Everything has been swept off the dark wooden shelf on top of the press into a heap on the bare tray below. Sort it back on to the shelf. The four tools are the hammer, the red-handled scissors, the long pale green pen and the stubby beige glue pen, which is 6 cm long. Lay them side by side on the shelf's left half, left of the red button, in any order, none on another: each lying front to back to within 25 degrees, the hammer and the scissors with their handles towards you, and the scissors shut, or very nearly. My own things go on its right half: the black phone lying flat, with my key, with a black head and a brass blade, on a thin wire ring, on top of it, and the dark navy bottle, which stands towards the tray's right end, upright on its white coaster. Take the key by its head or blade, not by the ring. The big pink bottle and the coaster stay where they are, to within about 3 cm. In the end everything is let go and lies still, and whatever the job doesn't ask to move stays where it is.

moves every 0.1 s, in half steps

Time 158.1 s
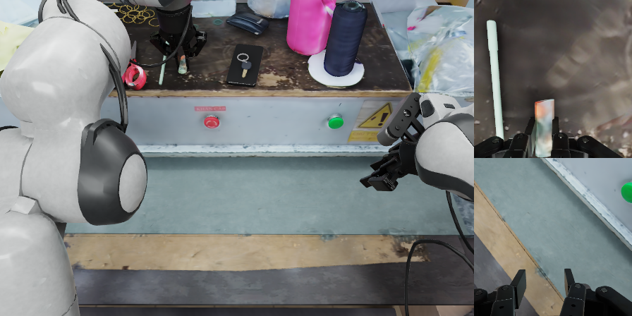C553 R568664361464589527561500579044e589574227 L463652435501600506600499499020e444593313

L506522504
L506520504
L506518504
L506516504
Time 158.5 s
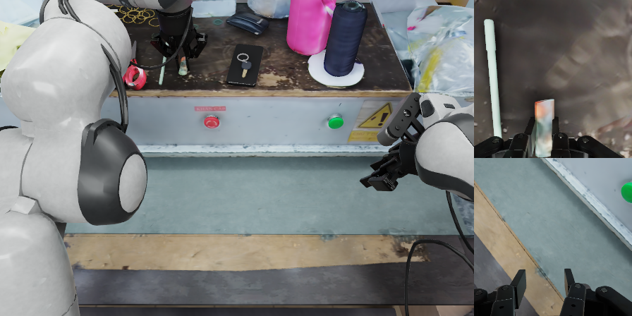C553 R568664361464589527561500579044e589574227 L463654435501600506600499499020e444593313

L506514504
L504512504
L504512502
L504508502
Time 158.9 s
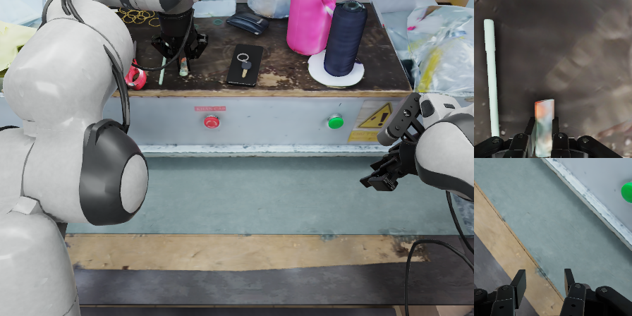C553 R568664361464589527561500579044e589574227 L464654436500600507600500501020e444593313

L504506500
L502506500
L502506500
L502506500
L502506500
L502506500
